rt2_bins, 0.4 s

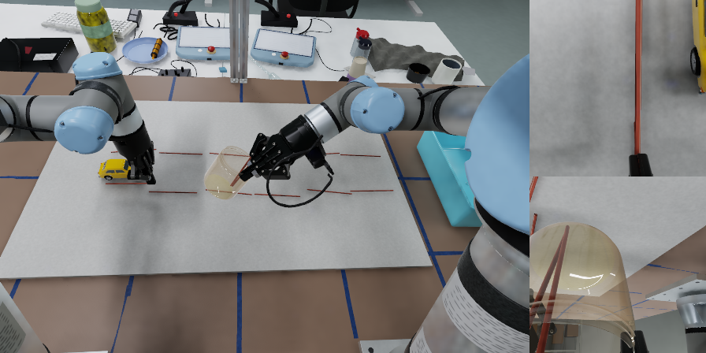R 429 -16 170, -33 80 -50, -92 -38 0, 4. L 498 222 60, -8 -10 -99, 99 -7 -7, 2. Camera 4 2 711, 61 -9 -79, -5 -100 7

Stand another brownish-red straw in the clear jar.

0 128 128 128 128 128 128 255 125 69 175 78 157 106 255
